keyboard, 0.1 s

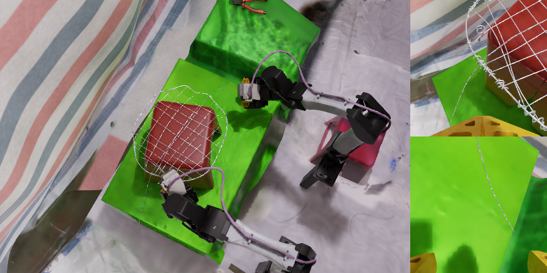R 140 1452 619, -71 66 26, -1 -38 93, 60. L -116 1274 232, -54 62 57, 79 14 59, 0. Camera 1583, 0 95 30, 100 0 0

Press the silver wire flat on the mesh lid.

L> d1 r3 w14 i1 q1
